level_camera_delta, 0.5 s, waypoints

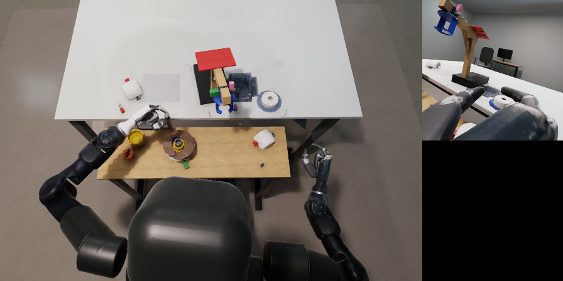R 355 939 354, -58 -15 80, 81 -22 54, 21, tips -1 91 168, 6 136 173, -6 102 117, -26 105 118, -44 107 116. L -152 906 451, 99 -1 -11, 11 -1 99, 16, tips -6 85 180, -5 127 183, 9 98 122, 27 101 123, 45 104 119. Camera 1085, 0 93 37, 100 0 0

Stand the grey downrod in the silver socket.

R500500500500500500506t500501500i500499500r500500500l500500500 L521542476500530500484t500500500i500500500
